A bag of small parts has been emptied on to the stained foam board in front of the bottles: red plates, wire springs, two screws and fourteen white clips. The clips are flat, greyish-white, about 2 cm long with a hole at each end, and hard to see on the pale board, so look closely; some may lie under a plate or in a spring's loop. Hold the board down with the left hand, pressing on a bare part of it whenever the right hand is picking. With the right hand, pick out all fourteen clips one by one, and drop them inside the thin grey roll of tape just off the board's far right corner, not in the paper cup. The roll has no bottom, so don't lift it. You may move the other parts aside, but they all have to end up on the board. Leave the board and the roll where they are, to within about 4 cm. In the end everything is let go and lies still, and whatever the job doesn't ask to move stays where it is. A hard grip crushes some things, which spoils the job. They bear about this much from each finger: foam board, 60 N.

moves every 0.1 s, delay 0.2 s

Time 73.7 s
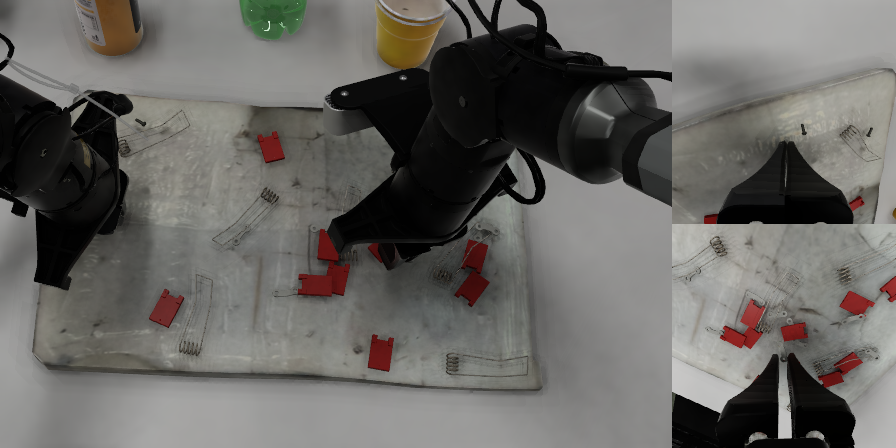C564 R526665330485599497588515545007 L467674338512596524521474594000

R564489555506493491494 L494512491496500502500
R564492554505493490494 L494512491496500502500
R563495553505494491494 L494511491496500502500
R562497553504495492494 L494511491496500502500
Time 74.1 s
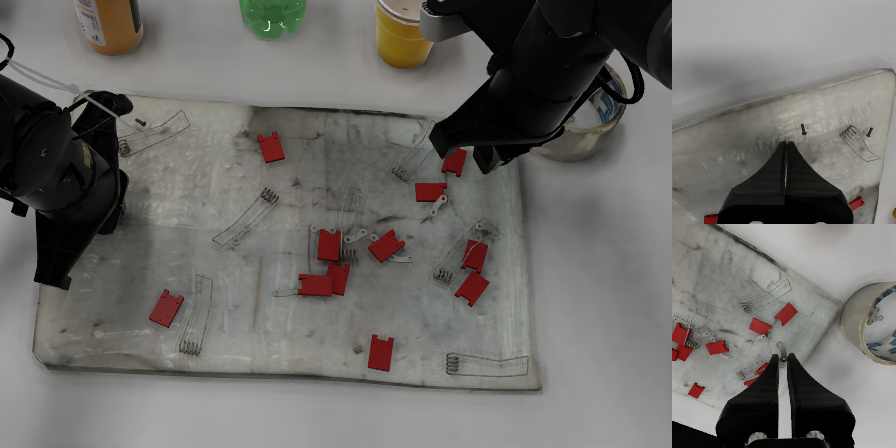C564 R546660349492600505587505548007 L467674338512596524521474594000

R547514539502496495494 L494511491496500502500
R532530525501497497494 L494511491496500502500
R515533511500497498494 L494511491496500502500
R505527506501497498494 L494511491496500502500
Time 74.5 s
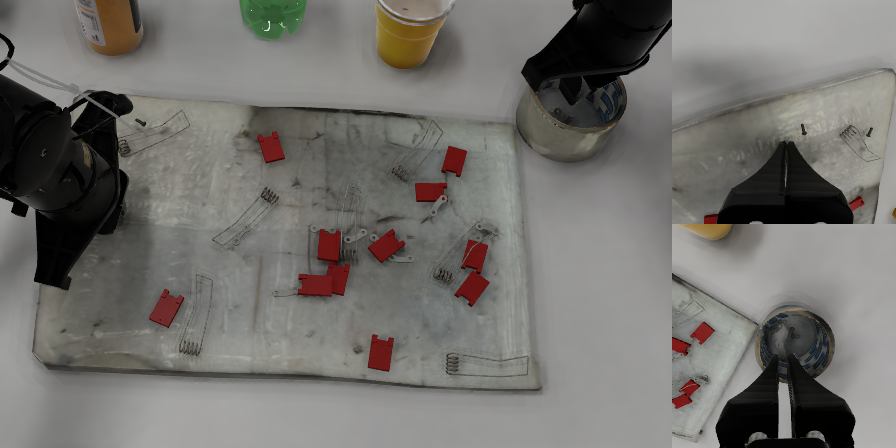C564 R564662364498600508586498551007 L467674338512596524521474594000

R502514503501497499514 L494511491496500502500
R501504502501498499509 L494511491496500502500
R501500502501498499506 L494511491496500502500
L494511491496500502500
